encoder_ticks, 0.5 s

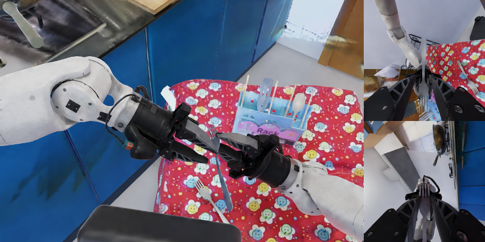R joints -33 -38 -6 -84 135 46 67, 376 -39 279, 7 88 47, -15 47 -87, 23. L joints 4 -29 0 -114 -7 -37 -34, 332 -19 300, -10 -87 -49, -15 50 -85, 31. Camera -15 -31 849, 60 10 -79, 17 -99 0
1678,1611,1976,1088,3582,2570,2815,23,2092,1721,2045,747,1967,1627,1659,31

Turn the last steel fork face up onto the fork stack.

1671,1614,1979,1091,3587,2569,2822,18,2095,1716,2046,740,1972,1639,1664,32
